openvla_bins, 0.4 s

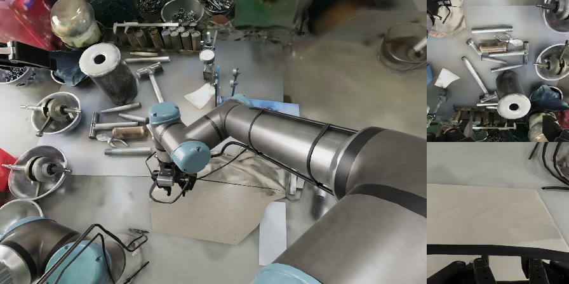R -120 168 730, -1 77 63, -100 -5 5, 43. L -353 -150 430, 4 -13 99, -100 -2 4, 88. Camera 756, -3 -39 -92

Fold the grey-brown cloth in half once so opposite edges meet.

128 128 128 128 128 128 128 128 128 128 128 128 128 255
